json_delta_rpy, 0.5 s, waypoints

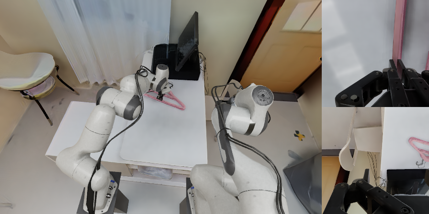R 353 -361 444, 48 -2 -88, 3 100 -1, 88. L 662 -3 56, 0 1 -100, 94 -34 0, 9. Camera -193 -43 1191, 56 3 -83, 7 -100 2

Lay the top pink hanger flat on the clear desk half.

{"left": {"position": {"x": -220.0, "y": -0.3, "z": 0.4}, "rotation": {"roll": 0.0, "pitch": 0.5, "yaw": -0.1}, "grip": 0.00}}
